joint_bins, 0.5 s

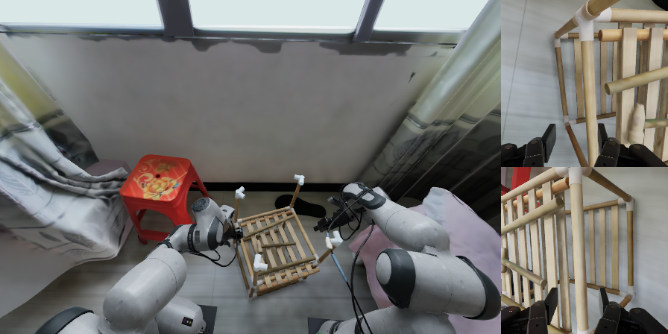R joints 23 2 -34 -136 39 112 -52, 426 -266 352, -17 61 -77, 25 -73 -63, 52. L joints -10 -33 -13 -165 -35 135 -17, 311 150 367, 2 -31 -95, 33 -90 30, 51. Camera -62 64 1337, 66 4 -75, 9 -100 3

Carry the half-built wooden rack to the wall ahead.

127 146 129 134 147 118 108 150 123 141 126 130 118 134 126 148
